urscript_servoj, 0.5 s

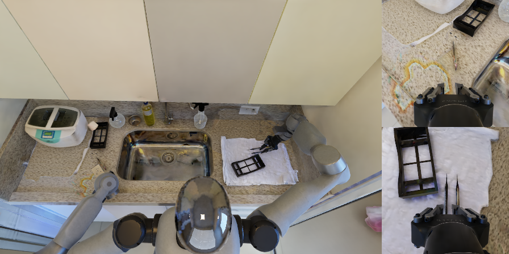R joints -130 -41 57 65 49 22 -67, 494 -410 17, -6 35 -93, 98 18 0, 20. L joints 140 -29 -93 -140 -129 19 -75, 301 481 51, 42 37 -83, 66 -76 0, 25. Camera -113 41 1183, 55 -1 -83, 1 -100 2
servoj([-2.2733, -0.7198, 0.9870, 1.1415, 0.8575, 0.3881, -1.1633]) # right
rq_move(205) # right
servoj([2.4515, -0.5135, -1.6158, -2.4439, -2.2465, 0.3328, -1.3128]) # left
rq_move(193) # left

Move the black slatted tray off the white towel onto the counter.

servoj([-2.0899, -0.6485, 0.9687, 1.2859, 0.8299, 0.3784, -1.2600]) # right
rq_move(70) # right
rq_move(195) # left
